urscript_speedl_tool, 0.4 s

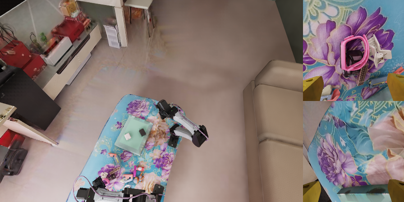R 70 1137 624, -30 80 51, 44 59 -68, 74. L -330 1180 70, -7 93 36, -59 -33 74, 74. Camera 1269, 0 84 54, 100 0 0

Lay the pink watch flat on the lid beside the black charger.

speedl(in_tool([0.000, 0.000, 0.000, 0.00, 0.00, 0.00]), a=5) # right
rq_move(56) # right
speedl(in_tool([0.002, -0.002, 0.008, 0.21, -0.13, -0.59]), a=5) # left
rq_move(31) # left
